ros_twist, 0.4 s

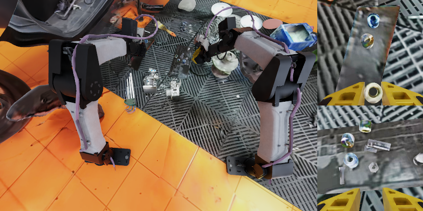R 545 -86 30, 14 71 -69, 96 -26 -6, 24. L 575 222 42, 64 -10 -76, -14 -99 1, 17. Camera 75 68 565, 30 5 -95, 7 -100 -3

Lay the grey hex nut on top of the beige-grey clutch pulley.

right_twist: {linear: {x: -0.001, y: -0.001, z: 0.000}, angular: {x: 0.00, y: 0.00, z: -0.01}}
right_gripper: {position: 0.023}
left_twist: {linear: {x: -0.001, y: 0.000, z: 0.000}, angular: {x: 0.00, y: -0.01, z: -0.02}}
left_gripper: {position: 0.000}
